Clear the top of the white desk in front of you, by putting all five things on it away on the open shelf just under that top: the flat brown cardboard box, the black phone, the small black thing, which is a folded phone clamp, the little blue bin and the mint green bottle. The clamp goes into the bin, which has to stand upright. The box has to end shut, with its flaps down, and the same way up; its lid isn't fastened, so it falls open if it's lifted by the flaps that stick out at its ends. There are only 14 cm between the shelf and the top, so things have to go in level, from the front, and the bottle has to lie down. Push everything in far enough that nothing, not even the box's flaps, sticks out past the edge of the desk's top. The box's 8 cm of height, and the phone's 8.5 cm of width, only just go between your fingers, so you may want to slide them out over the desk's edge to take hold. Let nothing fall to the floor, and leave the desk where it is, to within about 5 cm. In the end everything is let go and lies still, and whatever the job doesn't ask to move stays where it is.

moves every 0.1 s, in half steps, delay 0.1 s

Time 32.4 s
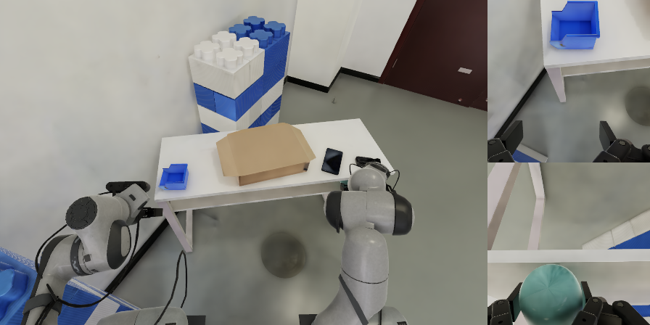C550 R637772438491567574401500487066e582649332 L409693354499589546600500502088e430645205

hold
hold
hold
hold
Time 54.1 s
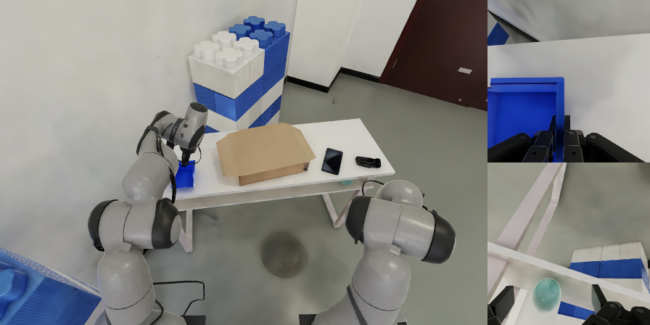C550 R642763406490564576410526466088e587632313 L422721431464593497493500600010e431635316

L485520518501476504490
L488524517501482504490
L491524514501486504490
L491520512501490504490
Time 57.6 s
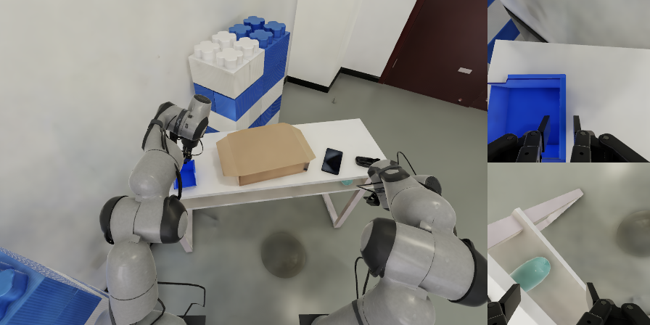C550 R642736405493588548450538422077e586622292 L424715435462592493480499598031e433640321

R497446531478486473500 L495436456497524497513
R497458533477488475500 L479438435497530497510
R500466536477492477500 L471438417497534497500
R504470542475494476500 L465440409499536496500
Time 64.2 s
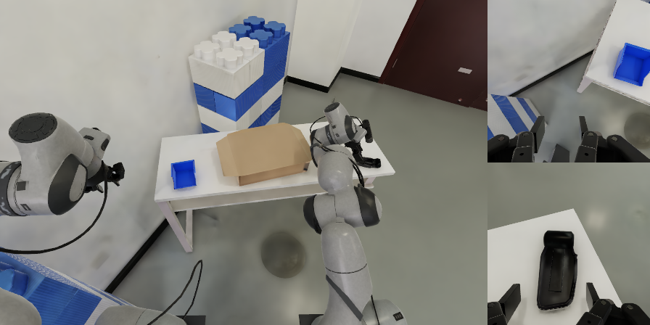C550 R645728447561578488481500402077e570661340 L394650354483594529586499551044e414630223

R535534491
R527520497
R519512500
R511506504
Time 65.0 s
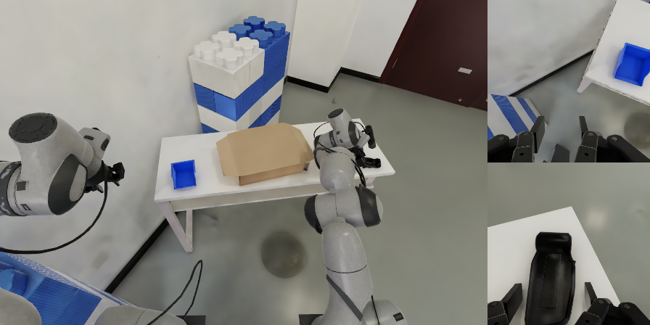C550 R649733445561578487481499402074e571661340 L394650354483594529586499551044e414630223

R509502505501502498460
R506502506499502497460
R504502506499502497460
R502502505499500497460
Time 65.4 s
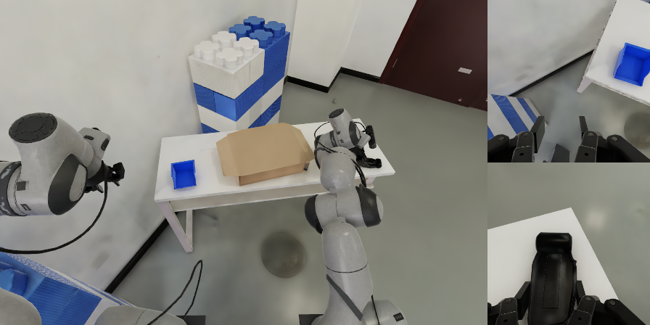C550 R650733445561578487480500402054e571661340 L394650354483594529586499551044e414630223

hold
hold
hold
hold
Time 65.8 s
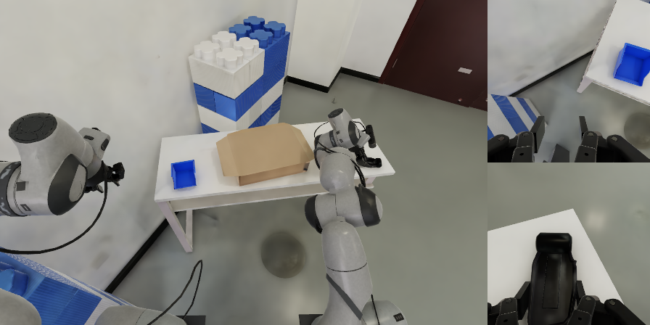C550 R651733445562577487479500402054e571663341 L394650354483594529586499551044e414631223

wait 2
R496494499
R494488500
R485454501
R475422504
R466392505
R464374504
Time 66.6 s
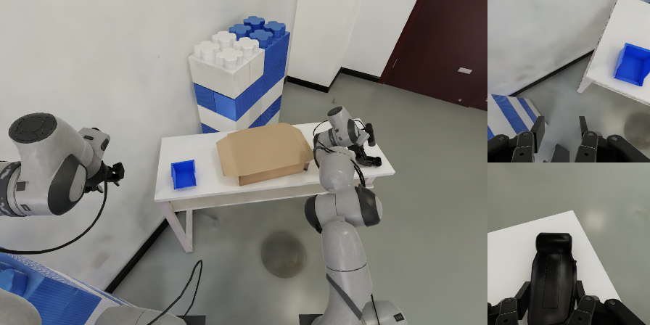C550 R650731446562577487479500402054e571663341 L394650354483594529586499551044e414631223

R475398499
R485430495
R496460492
R501478492
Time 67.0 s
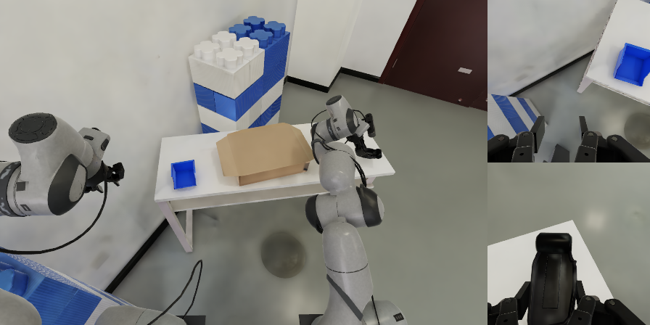C550 R645718448562577487478501402054e572661340 L394650354483594529586499551044e414631223

R503484491
R503484492
R503484492
R498486493
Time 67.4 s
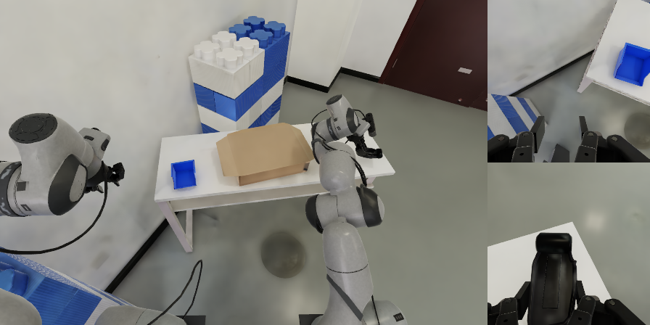C550 R645717447562577487479500402054e572661340 L394650354483594529586500551044e414631223

R496488494
R495494496
R495498496
R497504497
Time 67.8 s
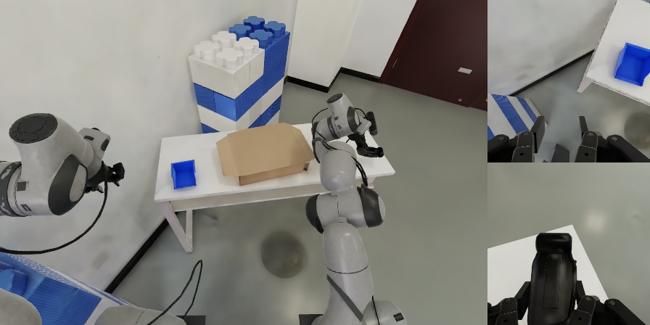C550 R645715447562577487480500402054e572660339 L394650354483594529586500551044e414631223

R499506496
R501506496
R501504498
hold
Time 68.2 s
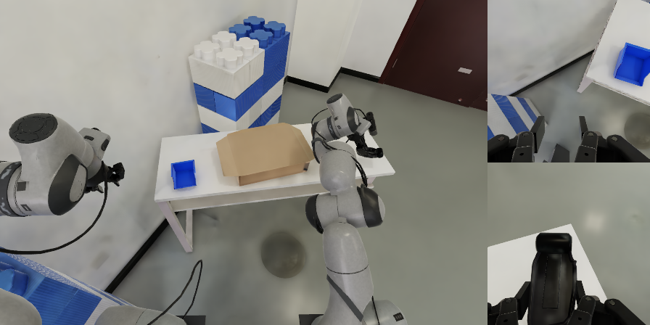C550 R645716446562577486480499402054e571660339 L394650354483594529586500551044e414631223

hold
hold
hold
hold
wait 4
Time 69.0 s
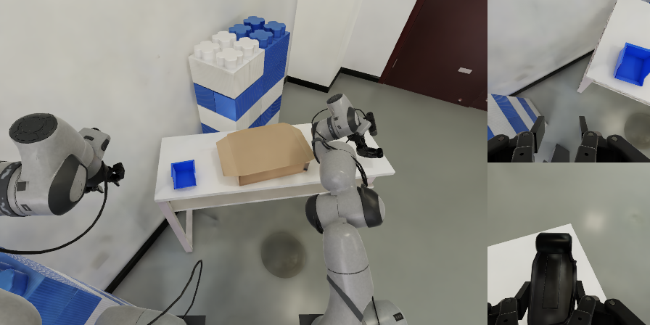C550 R645715446562577487480499402054e571659339 L394650354483594529586500551044e414631223

hold
hold
R477488494501494503490
R452476485501486503490
R426466475501480504490
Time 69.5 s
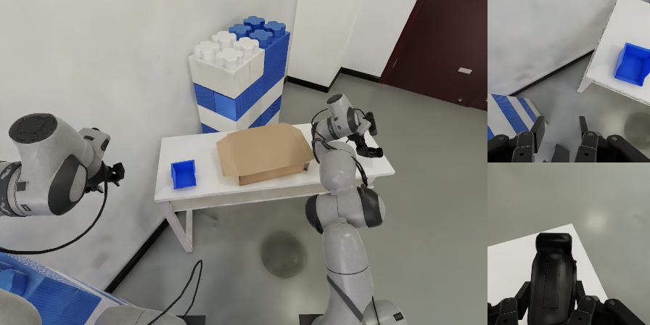C550 R645715447562577487480500402054e571659339 L394650354483594529586500551044e414631223

R409460465500476506490
R402458458498472510490
R427472461497478509490
R431474460497476509490
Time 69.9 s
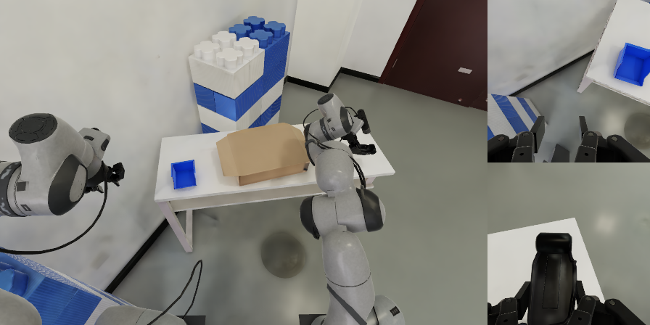C550 R634710446563577495490501400054e564650331 L394650354483594529586500551044e414631223

R433474463497476509490
R426470463497472508490
R439474469497478508490
R434474470497476508490
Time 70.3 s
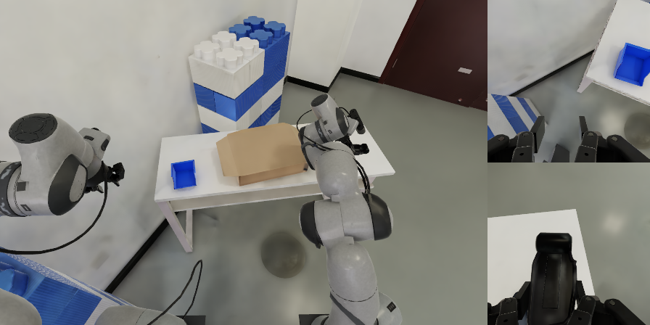C550 R621705441561579502502501400054e561640321 L394650354483594529586500551044e414631223

R430474470497474508490
R424472470498470506490
R441476476498476506490
R434478476498476506490
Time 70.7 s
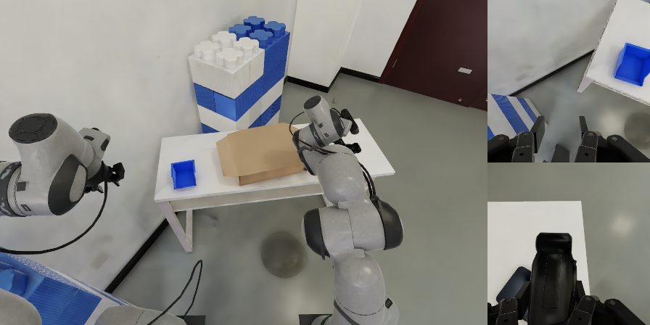C550 R610702438559580508514500401054e561633313 L394650354483594529586500551044e414631223

R432480477498476506490
R421480478498472506490
R438482482499478504490
R432484482499476504490
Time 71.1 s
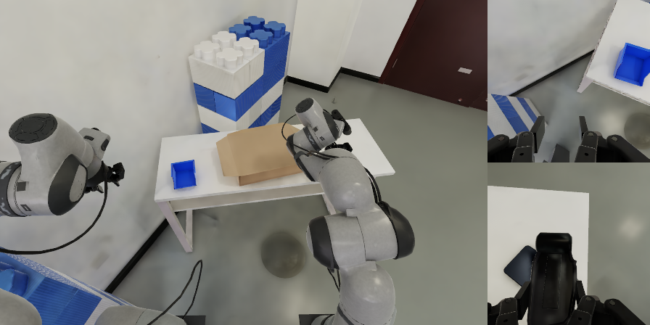C550 R599700435557581514525500403054e562629306 L394650354483594529586500551044e414631223

R430486483499474504490
R419488483499472504490
R437488486497478503490
R435488487497478503490
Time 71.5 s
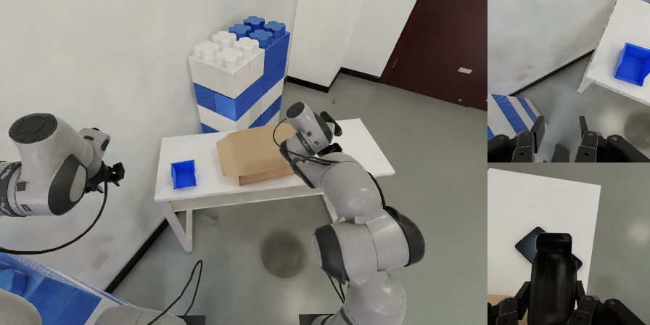C550 R587699433554582520536499407054e563626300 L394650354483594529586500551044e414631223

R432490488497476503490
R421492488497472503490
R437492492499478502490
R435490491499478502490
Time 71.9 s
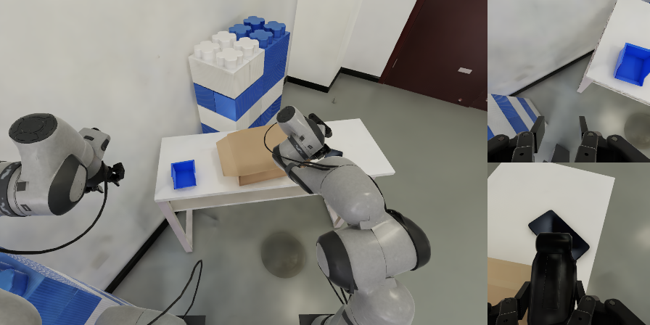C550 R575700431550583525546499411054e564624297 L394650354483594529586500551044e414631223

R433490491497476501490
R422492491497474501490
R439490493497478501490
R436490494497478501490
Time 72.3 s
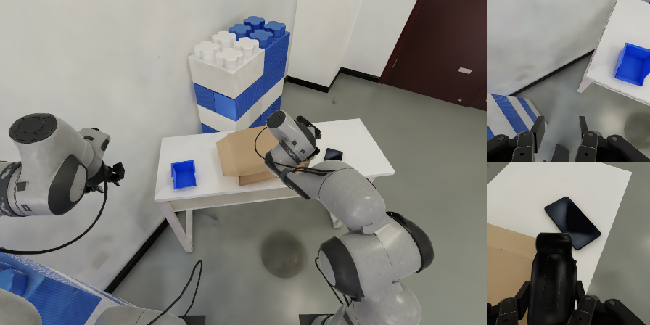C550 R563700429547583530556498417054e564623294 L394650354483594529586500551044e414631223

R434490493497476501490
R424490494497474501490
R440490495500478500490
R436490494500478500490
